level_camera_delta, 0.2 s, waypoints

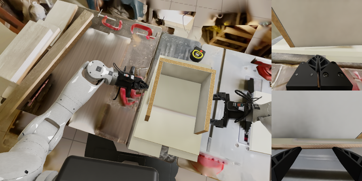R 326 793 192, -83 52 22, 26 0 97, 89. L 55 792 300, 89 44 -10, -17 11 -98, 0. Camera 801, 0 94 34, 100 0 0

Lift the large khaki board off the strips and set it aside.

R496500500499500500500 L503500499500501499500
